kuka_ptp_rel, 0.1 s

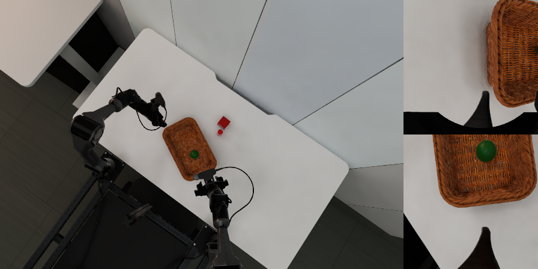R joints 31 84 -37 11 31 -24, 209 -127 180, 22 28 -94, 79 -61 0, 64. L joints 0 111 -56 -44 53 60, 324 215 123, 5 -59 -81, -41 -75 52, 49. Camera 213 -84 1403, 12 8 -99, 55 -83 0

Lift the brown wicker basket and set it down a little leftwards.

R: GRIP(64.6)
L: PTP_REL {A1 0.01, A2 0.12, A3 -0.10, A4 0.00, A5 0.00, A6 0.04}
L: GRIP(49.7)
